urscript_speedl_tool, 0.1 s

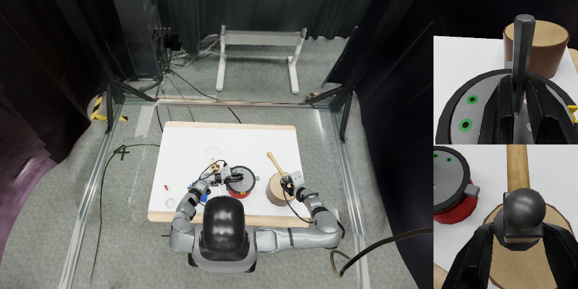R 309 1022 396, -35 64 69, 90 1 44, 40. L 114 1066 439, 97 18 13, 13 1 -99, 11. Camera 1224, 0 87 50, 100 0 0

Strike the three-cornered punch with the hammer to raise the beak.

speedl(in_tool([0.056, -0.088, -0.001, 0.05, 0.16, -0.03]), a=5) # right
rq_move(255) # right
speedl(in_tool([-0.001, -0.014, -0.004, 0.00, 0.00, 0.00]), a=5) # left
rq_move(255) # left
